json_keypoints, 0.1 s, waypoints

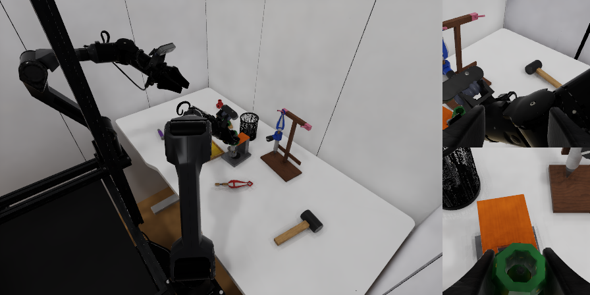R 387 15 124, 74 -8 -67, -9 -100 1, 30. L 237 105 347, 43 -83 -35, -85 -50 14, 40. Camera -83 -512 696, 46 59 -67, 79 -61 0
{"right": {"points": [298.1, 23.8, 204.3, 389.0, 39.8, 123.5, 384.4, -10.4, 124.1]}, "left": {"points": [185.0, 204.8, 388.9, 211.1, 90.0, 350.9, 262.1, 119.9, 342.6]}}

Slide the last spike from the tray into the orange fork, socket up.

{"right": {"points": [307.5, 27.3, 203.0, 397.2, 28.6, 122.7, 395.3, 8.7, 122.7]}, "left": {"points": [184.5, 204.8, 387.4, 211.0, 90.0, 349.8, 262.6, 120.3, 341.9]}}
